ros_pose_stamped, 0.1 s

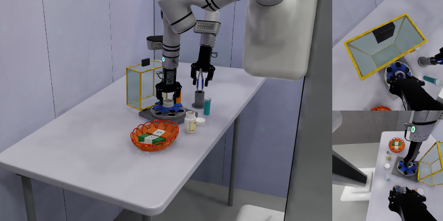R 267 -155 97, -1 45 -89, 100 0 -1, 39. L 345 -19 61, 10 -14 -99, -79 -61 0, 42. Camera -151 1232 592, 34 -85 -39, -93 -37 1
right_pose: {position: {x: 0.2667, y: -0.1553, z: 0.0969}, orientation: {x: -0.688, y: -0.688, z: -0.162, w: 0.167}}
right_gripper: {position: 0.0392}
left_pose: {position: {x: 0.3445, y: -0.0190, z: 0.0608}, orientation: {x: 0.895, y: -0.438, z: 0.077, w: 0.040}}
left_gripper: {position: 0.0418}

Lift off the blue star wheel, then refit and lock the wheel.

right_pose: {position: {x: 0.2666, y: -0.1554, z: 0.0968}, orientation: {x: -0.688, y: -0.687, z: -0.162, w: 0.167}}
right_gripper: {position: 0.0397}
left_pose: {position: {x: 0.3435, y: -0.0188, z: 0.0581}, orientation: {x: 0.896, y: -0.436, z: 0.076, w: 0.041}}
left_gripper: {position: 0.0295}
